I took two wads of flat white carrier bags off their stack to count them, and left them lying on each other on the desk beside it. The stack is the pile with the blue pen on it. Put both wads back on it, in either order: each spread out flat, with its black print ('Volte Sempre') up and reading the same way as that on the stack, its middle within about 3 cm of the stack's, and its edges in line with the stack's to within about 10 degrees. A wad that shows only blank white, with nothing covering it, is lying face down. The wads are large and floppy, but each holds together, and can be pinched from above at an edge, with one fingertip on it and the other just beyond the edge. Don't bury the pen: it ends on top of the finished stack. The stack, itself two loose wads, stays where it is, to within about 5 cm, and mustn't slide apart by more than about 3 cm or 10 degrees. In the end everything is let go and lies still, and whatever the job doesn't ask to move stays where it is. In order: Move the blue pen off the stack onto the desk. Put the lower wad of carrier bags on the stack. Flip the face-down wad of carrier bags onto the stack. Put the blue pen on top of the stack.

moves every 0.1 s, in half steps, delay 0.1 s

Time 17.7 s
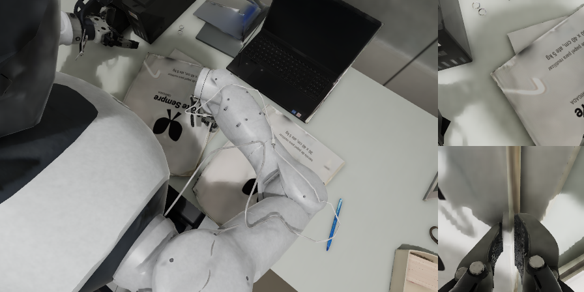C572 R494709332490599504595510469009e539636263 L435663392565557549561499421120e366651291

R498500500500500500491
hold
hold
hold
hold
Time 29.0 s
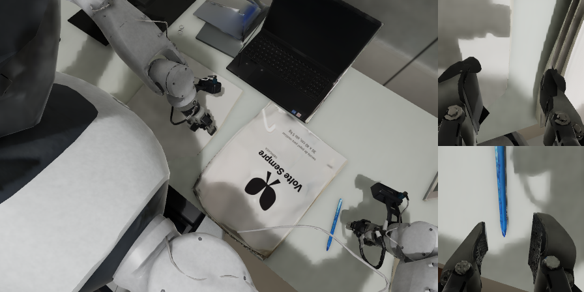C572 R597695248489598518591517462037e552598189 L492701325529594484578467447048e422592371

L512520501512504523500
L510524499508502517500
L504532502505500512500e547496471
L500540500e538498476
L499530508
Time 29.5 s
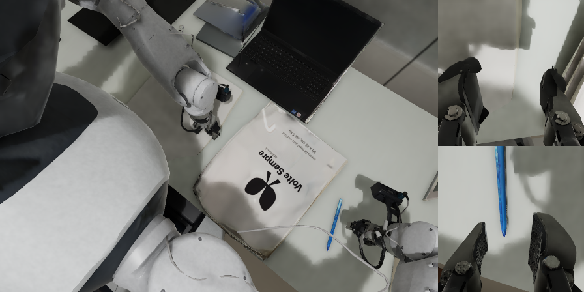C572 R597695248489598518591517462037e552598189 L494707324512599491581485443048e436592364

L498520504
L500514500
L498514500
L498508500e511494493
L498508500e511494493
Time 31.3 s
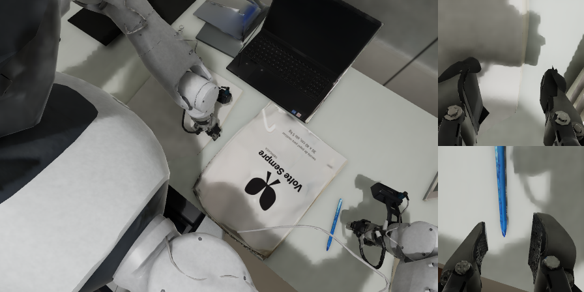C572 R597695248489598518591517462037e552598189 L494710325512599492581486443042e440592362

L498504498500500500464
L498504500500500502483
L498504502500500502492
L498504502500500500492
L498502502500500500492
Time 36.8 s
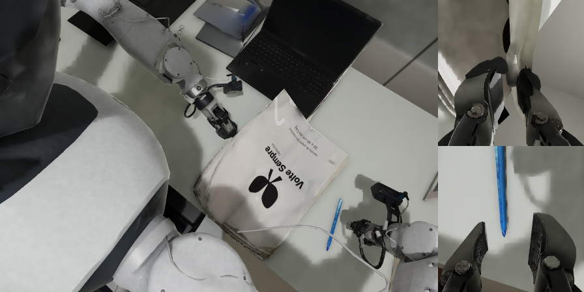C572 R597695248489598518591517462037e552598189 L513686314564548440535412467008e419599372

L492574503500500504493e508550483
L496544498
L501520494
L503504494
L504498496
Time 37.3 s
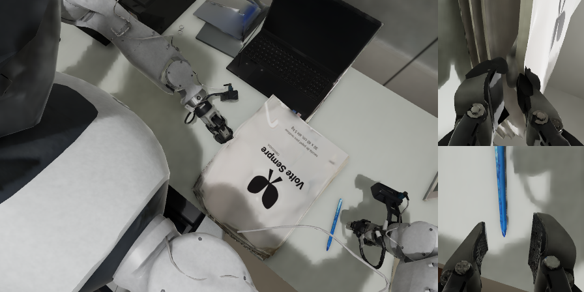C572 R597695248489598518591517462037e552598189 L511700315563551441537414466008e421609369

L504496496
L503494494
L503494494
L504494496
L504496496
L502496496
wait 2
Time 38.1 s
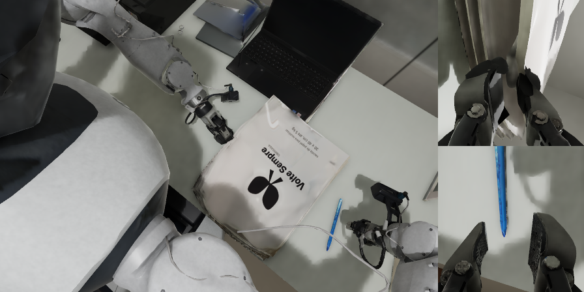C572 R597695248489598518591517462037e552598189 L512700315563550441537413466008e421609368

hold
hold
R494510501493500495500 L500500500500498500519
R486518503487498491500 L500500500500498500519
R473536509481494490500 L487494513500500500514
R469552509477494488500 L476488526
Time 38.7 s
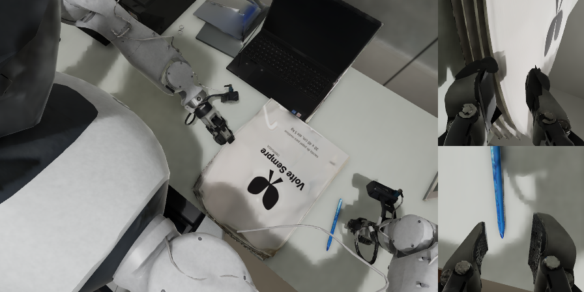C572 R597697248494599511592509461037e553599190 L511699314563549440537413467024e420608369

R471562507483496494500 L458476542
R478568504490498497500 L442468548
R490552497 L429460559507500505500
R492534497 L420454564509500509500
R500522496 L416448570513500515500
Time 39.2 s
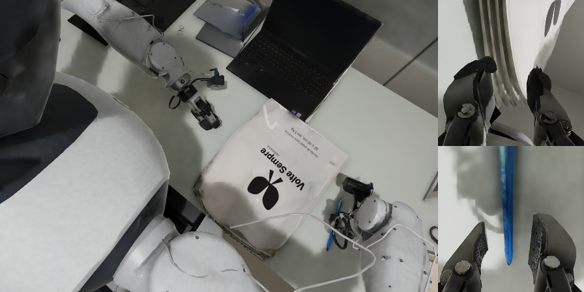C572 R593710250500600500593500462037e556604196 L498691326562552441538415465025e408598374

R498518496 L414450571518498518500
R498510496 L422448566524498522500
R498504496 L424450562527500526500
L442456548522502522500
L458466538518500518500
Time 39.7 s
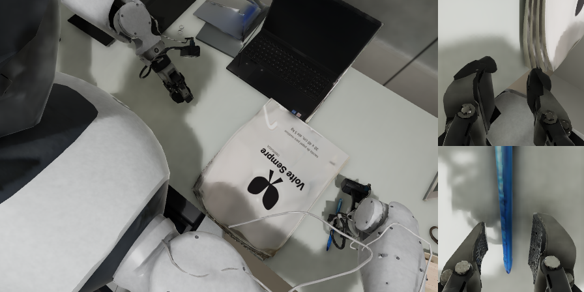C572 R593713250500600500593500462037e556605197 L477679342550573453554432451025e390579375

L472478523513500513500
L483486516509500507500
L491496507
L494500505
L496502502
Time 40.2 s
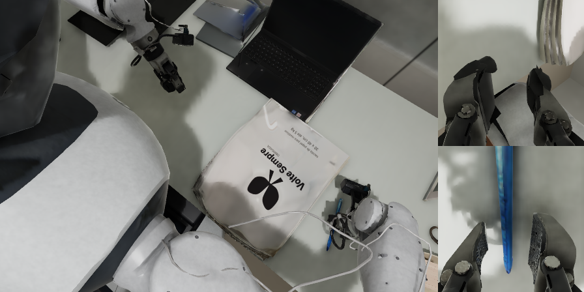C572 R592713250500600500593500462037e556605197 L472675347543580459559440445025e385572373

L496502500
L496502500
L496502502
L498502502
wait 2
R500500500500500500463
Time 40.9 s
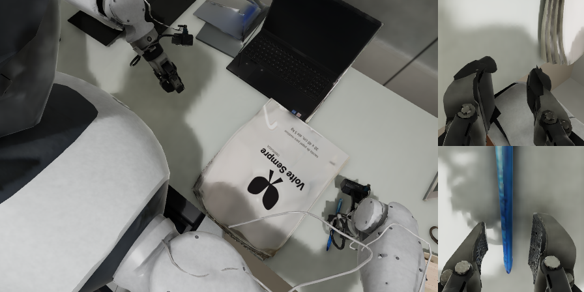C572 R592713250500600500593500462037e556605197 L472675347543581459559441445025e385572373

R500500500500500500463
R500500500500500500476
R500500500500500500492
R500500500500500500492
R500500500500500500492
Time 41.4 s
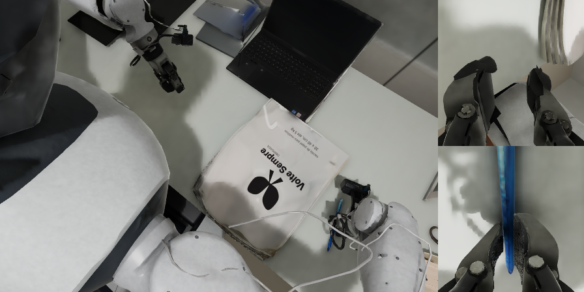C572 R592713249500600500593500462009e556605197 L472675347543581459559441445025e385572373

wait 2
R500478500
R500458500
R503438508
R501430510
R482422524
R463418538
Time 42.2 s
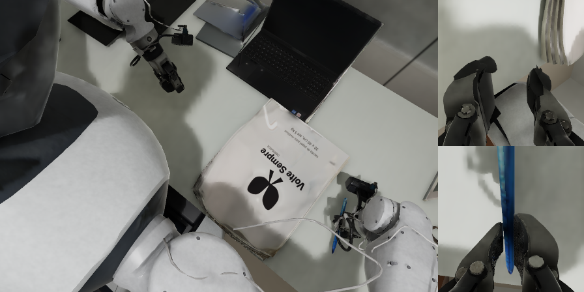C572 R591701249499600499593500462009e554601193 L472675347543581459559441445025e385572373

R450436547
R448454547
R442476548
R441490550
R422500562
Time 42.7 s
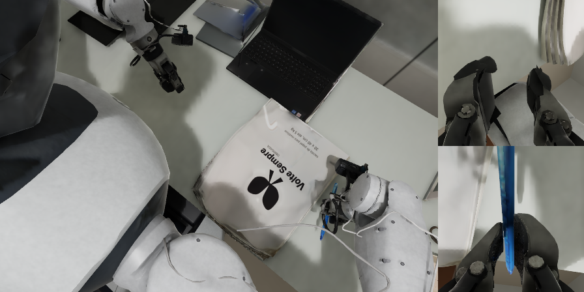C572 R578690260500600499592500461009e554599192 L472675347543581459559441445025e385572373

R405504572
R393510577
R393514575
R408520563
R423526552e509542553
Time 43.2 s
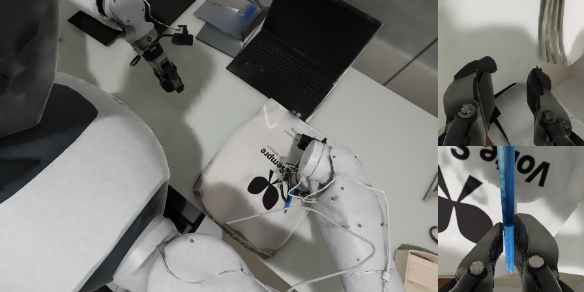C572 R557692276500600500592500461009e558604202 L472675347543581459559441445025e385572373

R453532533e504536536
R470534519
R491528507
R496524500
R500518500
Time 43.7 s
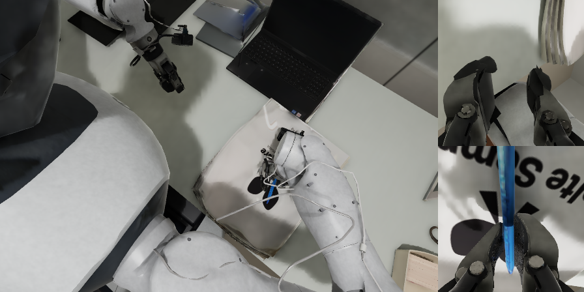C572 R545699284500600500593500462009e559612210 L472675347543581459559441445025e385572373

R500514500
R498506500
hold
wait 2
R500500500500500500537
R500500500500500500537
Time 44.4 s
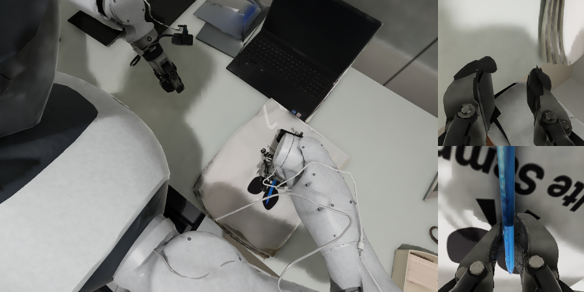C572 R545702284500600500593500462012e559613211 L472675347543581459559441445025e385572373

R500500500500500500528
R500500500500500500509
hold
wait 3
R500482500
R500462500
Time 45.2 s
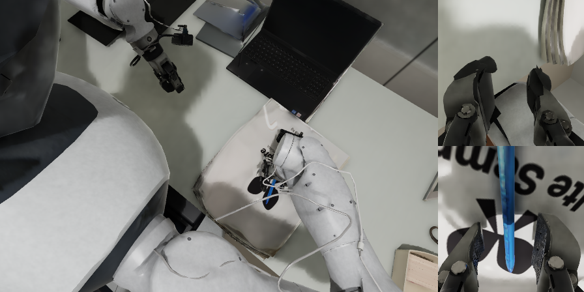C572 R545702283500600500593500462044e559613211 L472675347543581459559441445025e385572373

R506436503504500498500
R508420503506500497500
R522416494514500495500
R535418485523500490500
R542434476525502488500
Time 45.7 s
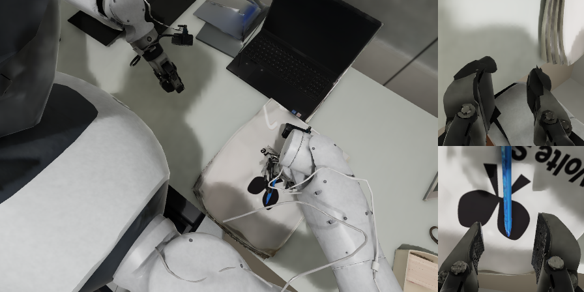C572 R547685282502600506593501463044e558606203 L472675347543581459559441445025e385572373

R540450476525502488500
R530468479519502492500
R521480484512502495500
R509492491
R504496498
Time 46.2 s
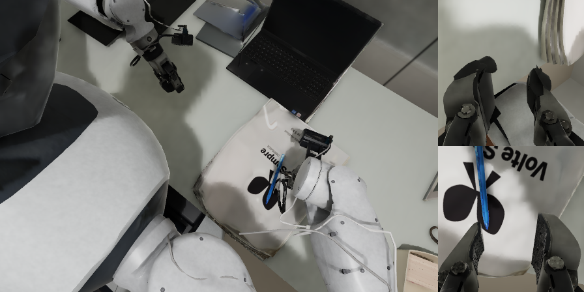C572 R554676277509597522593500462044e551596187 L472675347543581459559441445025e385572373

hold
hold
hold
hold
hold
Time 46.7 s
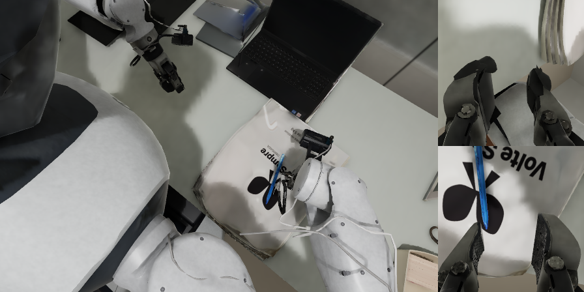C572 R554675277509597523593500462044e551596187 L472675347543581459559441445025e385572373

hold
hold
hold
hold
hold
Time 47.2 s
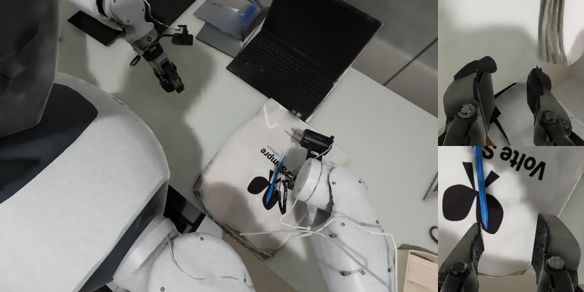C572 R554675277509597522593500462044e551596187 L472675347543581459559441445025e385572373

hold
hold
